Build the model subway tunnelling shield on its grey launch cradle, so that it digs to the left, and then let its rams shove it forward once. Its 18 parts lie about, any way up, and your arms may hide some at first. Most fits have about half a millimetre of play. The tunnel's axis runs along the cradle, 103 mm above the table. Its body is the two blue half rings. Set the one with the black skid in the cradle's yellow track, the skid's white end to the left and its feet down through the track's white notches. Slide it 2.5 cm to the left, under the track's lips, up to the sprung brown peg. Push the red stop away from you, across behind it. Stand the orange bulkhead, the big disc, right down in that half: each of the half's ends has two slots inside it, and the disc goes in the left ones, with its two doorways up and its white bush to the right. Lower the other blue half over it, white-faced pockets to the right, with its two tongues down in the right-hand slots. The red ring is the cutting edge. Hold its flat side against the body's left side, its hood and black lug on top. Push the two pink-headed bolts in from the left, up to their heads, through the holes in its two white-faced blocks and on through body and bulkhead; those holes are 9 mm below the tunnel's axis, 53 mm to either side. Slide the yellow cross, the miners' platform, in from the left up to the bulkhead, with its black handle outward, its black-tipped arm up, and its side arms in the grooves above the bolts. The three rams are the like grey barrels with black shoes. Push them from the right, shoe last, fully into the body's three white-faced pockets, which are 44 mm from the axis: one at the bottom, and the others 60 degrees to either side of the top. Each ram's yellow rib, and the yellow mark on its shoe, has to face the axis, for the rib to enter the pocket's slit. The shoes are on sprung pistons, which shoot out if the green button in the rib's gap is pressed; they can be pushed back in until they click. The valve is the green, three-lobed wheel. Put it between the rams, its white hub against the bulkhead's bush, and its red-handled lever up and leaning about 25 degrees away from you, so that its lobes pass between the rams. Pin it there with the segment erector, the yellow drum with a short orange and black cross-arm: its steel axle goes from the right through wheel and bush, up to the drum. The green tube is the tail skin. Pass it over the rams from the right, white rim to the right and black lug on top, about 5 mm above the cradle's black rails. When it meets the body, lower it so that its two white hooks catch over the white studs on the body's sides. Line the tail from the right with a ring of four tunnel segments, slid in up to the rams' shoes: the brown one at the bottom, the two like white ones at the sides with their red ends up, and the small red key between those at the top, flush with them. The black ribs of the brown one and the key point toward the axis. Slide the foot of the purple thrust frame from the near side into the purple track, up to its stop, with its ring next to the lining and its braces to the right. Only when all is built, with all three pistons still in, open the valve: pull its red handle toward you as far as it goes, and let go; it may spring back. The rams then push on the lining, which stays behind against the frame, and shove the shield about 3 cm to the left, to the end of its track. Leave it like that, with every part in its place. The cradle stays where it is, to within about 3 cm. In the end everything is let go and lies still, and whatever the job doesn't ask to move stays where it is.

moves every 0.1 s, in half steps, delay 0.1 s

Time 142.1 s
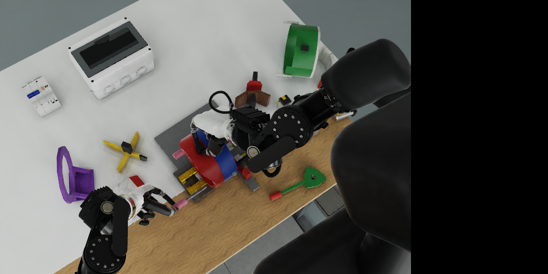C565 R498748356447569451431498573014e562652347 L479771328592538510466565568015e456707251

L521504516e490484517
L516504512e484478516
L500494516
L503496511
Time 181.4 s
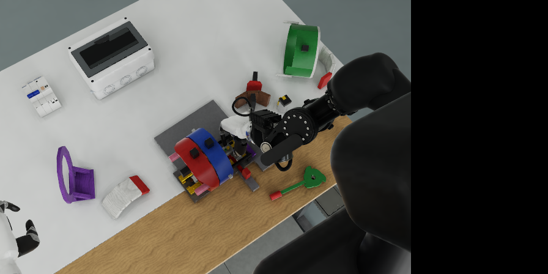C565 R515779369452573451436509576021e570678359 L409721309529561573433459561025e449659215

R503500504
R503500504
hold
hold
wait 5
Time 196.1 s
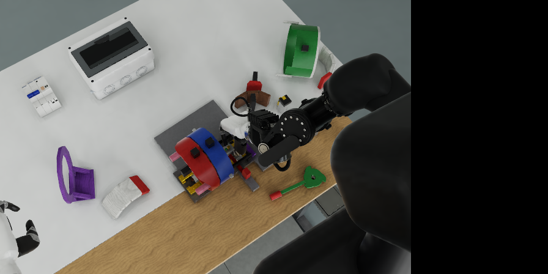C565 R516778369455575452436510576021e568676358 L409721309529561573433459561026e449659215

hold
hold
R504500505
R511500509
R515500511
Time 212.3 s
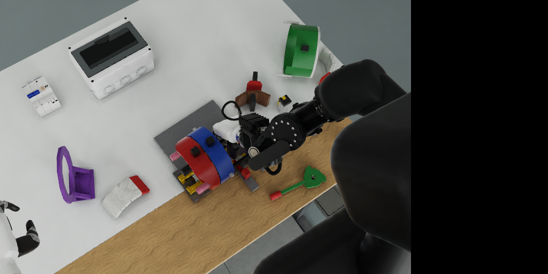C565 R511778366457575450435513575021e564676355 L409721309529561573433459561027e449659215

R498500503502502501500
R498496503509502508500
R502498501508500507500
R503502499
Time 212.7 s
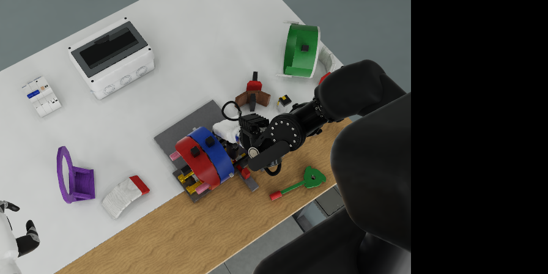C565 R511778366456575451436511576021e564676355 L409721309529561573433459561027e449659215

hold
hold
hold
hold
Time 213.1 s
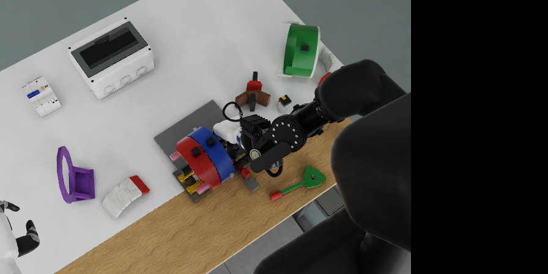C565 R511778366455575452436510576021e564676355 L409721309529561573433459561027e449659215

R505502503
R508502507
R506502506
R505500503
R503500502
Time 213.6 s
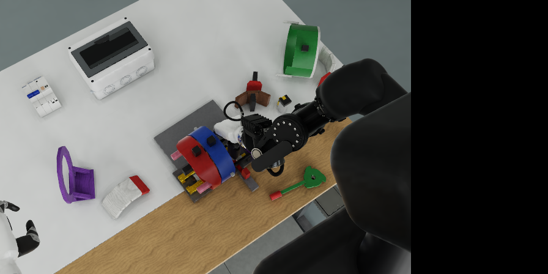C565 R511778366455575452435510576021e565676355 L409721309529561573433459561027e449659215

hold
hold
hold
hold
hold
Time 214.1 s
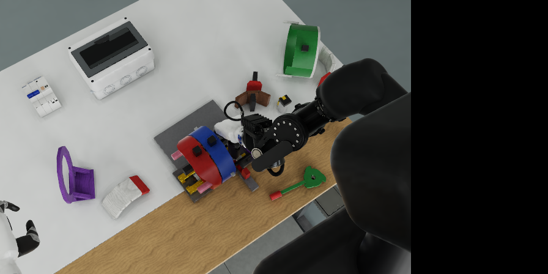C565 R512778366455575452435510576021e565676355 L409721309529561573433459561027e449659215

hold
hold
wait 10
R500500500500500500520
R499500502500498500520
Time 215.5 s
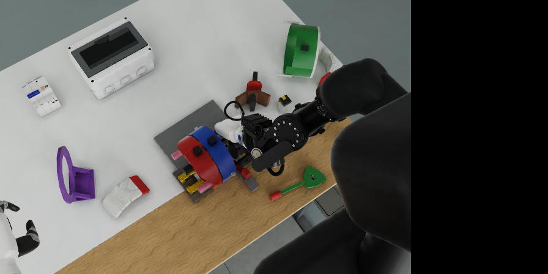C565 R512778366455575452436510576023e565676355 L409721309529561573433459561027e449659215

R500500500500498500511
hold
hold
hold
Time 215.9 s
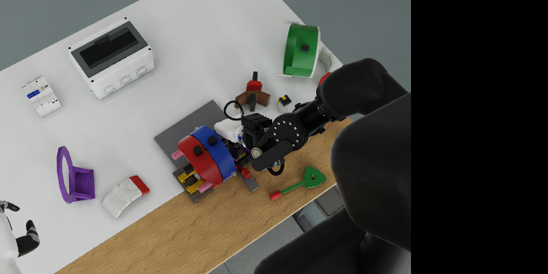C565 R512778366455575452435510575031e565675356 L409721309529561573433459561027e449659215

hold
R503482504
R506462510500502500500
R512442520499502502500
R519432527497502505500
R554450539491500520500
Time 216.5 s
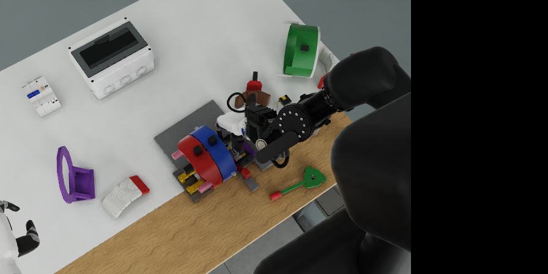C565 R514770369455575451435510575031e569669358 L409721309529561573433459561027e449659215

R585476545485498535500
R622500548490506526500
R633510545497512517500
R629510540505514507500
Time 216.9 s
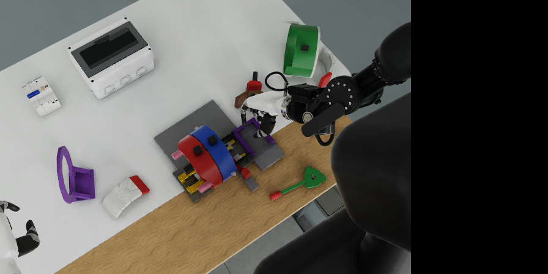C565 R531765377442562447433502575031e591665368 L409721309529561573433459561027e449659215

R630512543509516500500e607512510
R620510535510514503500e611518503
R622512532508516507500
R612514521510514506500
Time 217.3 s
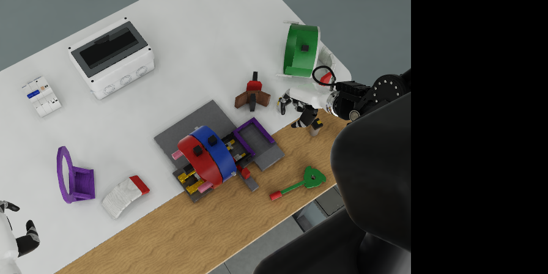C565 R555767385436563456440493579032e612668369 L409721309529561573433459561027e449659215

R606512520510514506500
R596522517508516502500
R581528515510514499500
R547540506505512498500
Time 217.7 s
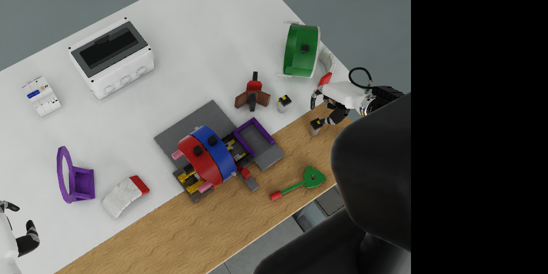C565 R572769389430564467446484582032e634675363 L409721309529561573433459561027e449659215

R527550497499508497500
R507534492
R500512496e506516494
R498500499e506508494
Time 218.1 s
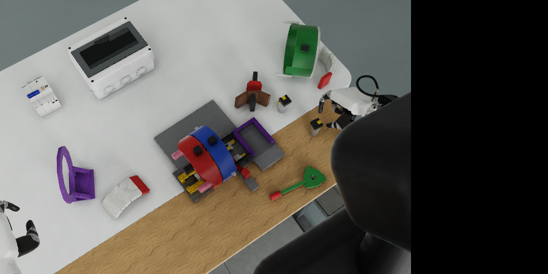C565 R576775389430565470449483584032e639682360 L409721309529561573433459561027e449659215

R504504497
R503502499
hold
hold
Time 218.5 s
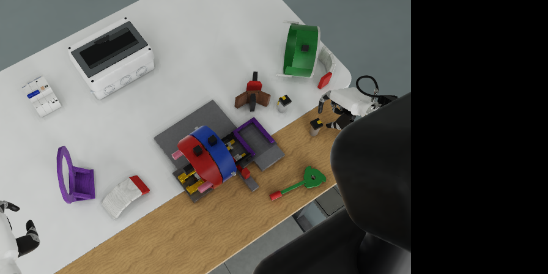C565 R577776389430565470449484584032e639683359 L409721309529561573433459561027e449659215

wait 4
R495512497
R490524494
R484532491
R484532491e496542491
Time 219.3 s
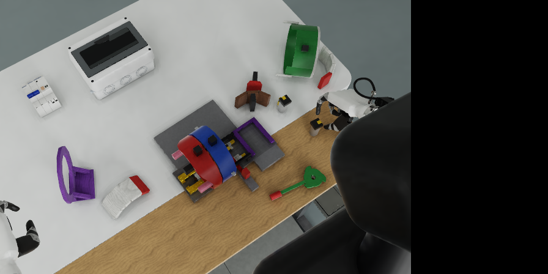C565 R575778389430565471449483584032e638686360 L409721309529561573433459561027e449659215

R488526493e502538488
R495524493
R498514495
R497506496
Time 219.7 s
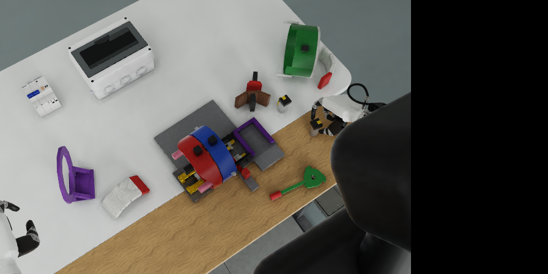C565 R573783388430565470449483584032e638692358 L409721309529561573433459561027e449659215

hold
hold
R498500499503500499465
R498500499501500498465
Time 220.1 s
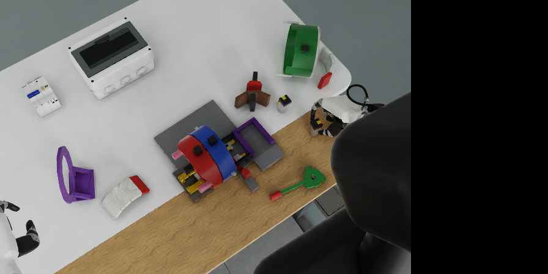C565 R573783388430565471449483584027e638692358 L409721309529561573433459561027e449659215

R499500497500500500481
R499500497500500500481
R500500500500500500481
hold
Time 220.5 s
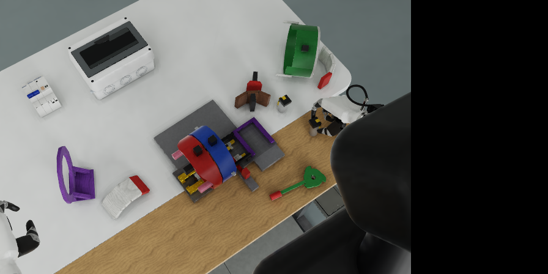C565 R573783388430565471449483584022e638692358 L409721309529561573433459561027e449659215

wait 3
R500478500
R500458500
R489440503492506507490
R477434503481512513490e529470489
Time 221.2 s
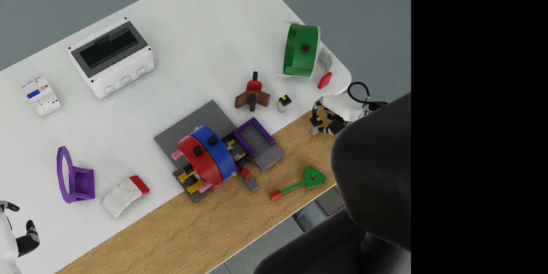C565 R573778387429564470450485585022e639689358 L409721309529561573433459561027e449659215

R456446505470518520490e518492489
R444472501459524525490
R431482500454526529490
R423480503453528531490
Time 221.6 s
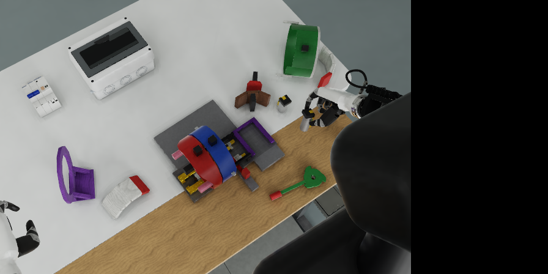C565 R564770387417545467464502593022e641687357 L409721309529561573433459561027e449659215

R418480502453530531490
R418482500451530530490
R412484497451528530490
R410484498451528530490
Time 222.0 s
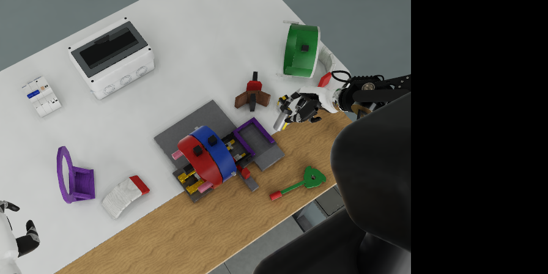C565 R548766386404515476482531593022e635693359 L409721309529561573433459561027e449659215

R415486496451528530490
R423488494452528528490
R436492492457526524490
R443494491462524522490
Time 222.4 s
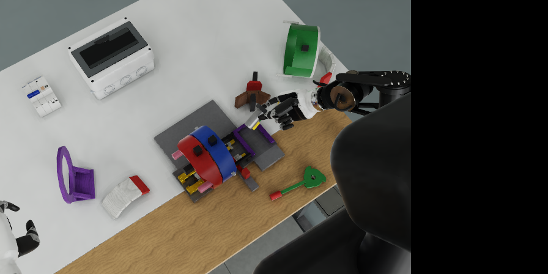C565 R532763386401489496490559580022e627702359 L409721309529561573433459561027e449659215

R446496490468520521490e469520499
R448496487471516518490e468516500
R451494484482510511490
R453496481490506506490
